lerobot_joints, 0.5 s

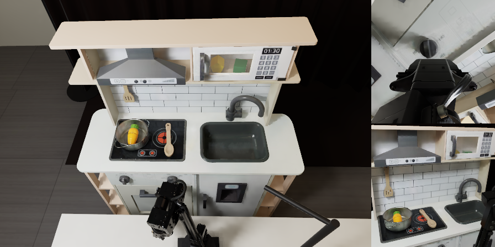R joints 71 8 73 -97 75 34, 194 89 -34, 96 -16 -23, 27 71 65, 34. Camera -199 8 831, 62 2 -79, -1 -100 -4
{"j1.pos": 71.2, "j2.pos": 8.4, "j3.pos": 73.3, "j4.pos": -97.5, "j5.pos": 75.2, "j6.pos": 33.6, "grip.pos": 68}

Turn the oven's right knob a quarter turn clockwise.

{"j1.pos": 64.9, "j2.pos": 23.7, "j3.pos": 73.7, "j4.pos": -111.6, "j5.pos": 82.1, "j6.pos": 42.1, "grip.pos": 70}
